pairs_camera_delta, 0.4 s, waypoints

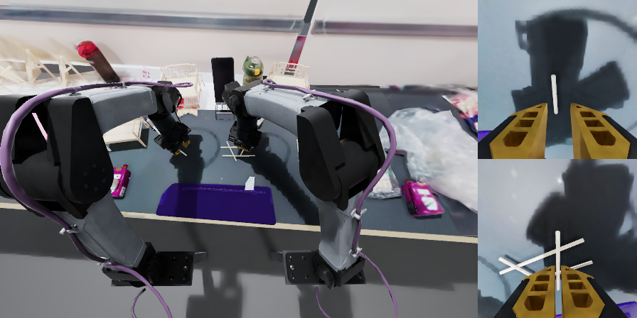R 20 -44 621, -2 43 90, 91 39 -16, 3. L -210 -41 622, 0 43 90, 63 -70 33, 22. Camera 563, 0 -46 -89

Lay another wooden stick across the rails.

R: position x=-2 y=+2 z=-7 rotation rx=-0.4 ry=+0.1 rz=-1.0 grip=-2 | L: position x=-1 y=-5 z=-6 rotation rx=+1.5 ry=-0.2 rz=-0.5 grip=+1
